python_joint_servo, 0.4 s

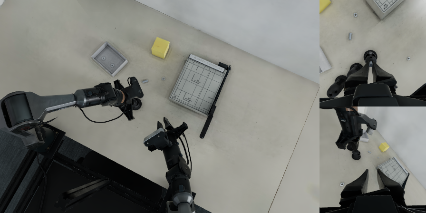R joints 32 66 -19 -41 -13 6, 247 -112 154, 64 53 -56, 77 -50 40, 21. L joints -43 103 -60 -1 36 1, 277 46 75, 19 -18 -96, -67 -74 1, 7. Camera 130 -156 1101, 17 8 -98, 43 -90 0
right.servo_j([0.555, 1.155, -0.339, -0.707, -0.218, 0.106])
right.gripper.move(0.021)
left.servo_j([-0.749, 1.798, -1.051, -0.018, 0.627, 0.018])
left.gripper.move(0.007)

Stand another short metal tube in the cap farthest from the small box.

right.gripper.move(0.022)
left.servo_j([-0.748, 1.847, -1.145, -0.007, 0.730, 0.012])
left.gripper.move(0.000)
